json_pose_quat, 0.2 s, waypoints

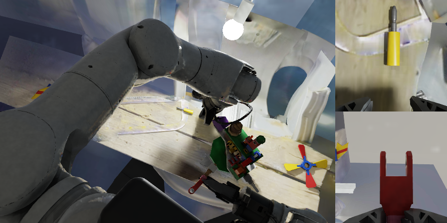R 193 -5 268, -13 99 0, -3 -1 100, 14. L 410 120 59, -9 23 -97, 95 31 -1, 29. Camera 78 26 972, 27 19 -94, 59 -81 0
{"right": {"position": [0.193, -0.005, 0.268], "rotation": [0.036, 0.055, -0.703, -0.708], "gripper": 0.014}, "left": {"position": [0.410, 0.120, 0.059], "rotation": [0.105, -0.584, -0.802, -0.068], "gripper": 0.029}}

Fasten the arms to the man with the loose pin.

{"right": {"rotation": [0.036, 0.056, -0.703, -0.708], "gripper": 0.000}, "left": {"position": [0.412, 0.120, 0.054], "rotation": [0.109, -0.591, -0.795, -0.081], "gripper": 0.030}}
